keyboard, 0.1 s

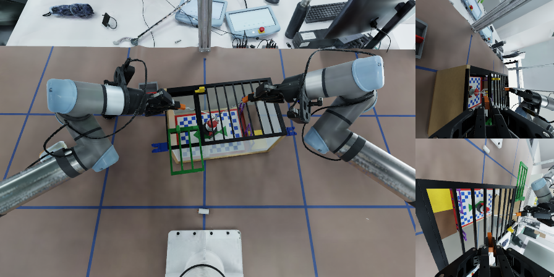R 159 560 359, -70 68 22, -71 -70 -10, 12. L -100 561 328, 76 60 27, 60 -80 8, 12. Camera 796, 1 94 35, 100 -1 0

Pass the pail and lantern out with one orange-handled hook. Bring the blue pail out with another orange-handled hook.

R> a1 f1 w3 x12 L> x12
